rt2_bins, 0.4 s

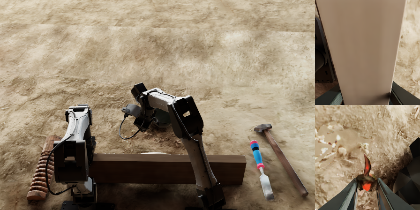R 419 60 54, 28 18 -94, 92 -34 21, 31. L 147 249 115, -2 1 -100, 100 4 -2, 40. Camera -841 -82 1266, 76 5 -65, 6 -100 0

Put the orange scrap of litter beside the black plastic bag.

0 136 128 115 128 128 128 190 128 128 128 128 128 128 255
